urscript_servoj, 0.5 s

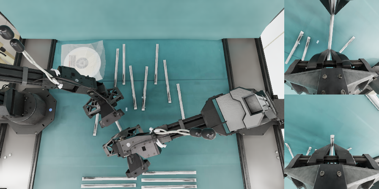R joints 17 41 -23 -13 69 -99, -112 62 55, 18 11 -98, -51 86 0, 7. L joints 6 5 35 -15 44 74, 4 123 58, -17 -12 -98, -54 84 -1, 7. Camera -156 -16 796, 29 1 -96, 1 -100 -1
servoj([0.2889, 0.7161, -0.3992, -0.2214, 1.2067, -1.7342]) # right
rq_move(225) # right
servoj([0.1054, 0.0904, 0.6162, -0.2630, 0.7723, 1.2931]) # left
rq_move(227) # left

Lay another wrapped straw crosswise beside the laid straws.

servoj([0.3609, 0.7017, -0.3594, -0.2167, 1.1477, -1.9097]) # right
rq_move(232) # right
servoj([-0.1292, 0.0240, 0.7271, -0.2039, 0.6569, 0.8039]) # left
rq_move(235) # left
